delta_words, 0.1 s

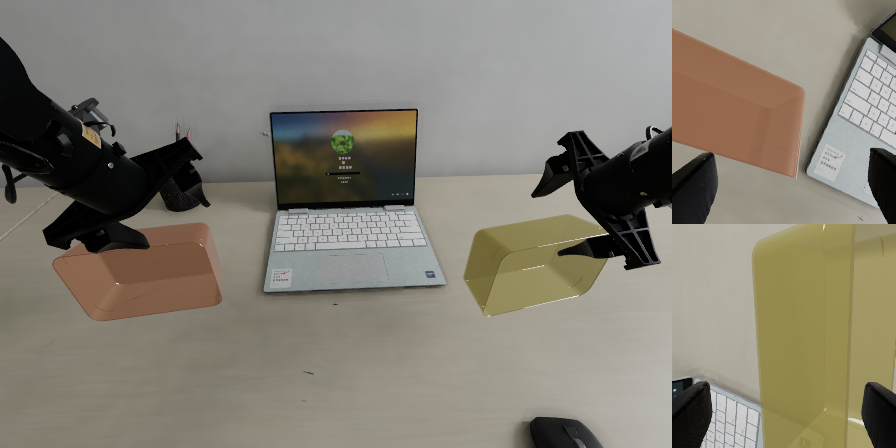R 295 250 304, -3 88 48, 16 47 -87, 80. L -211 227 288, 10 87 48, 79 -36 49, 83. Camera 392, -1 64 77, 100 1 0

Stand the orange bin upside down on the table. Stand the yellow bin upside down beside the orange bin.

R right 2 up 3 away 1 tipnear 5 ccw 1 tipright 1 open 6 L left 7 up 2 away 3 tipnear 6 ccw 11 tipright 5 open 5
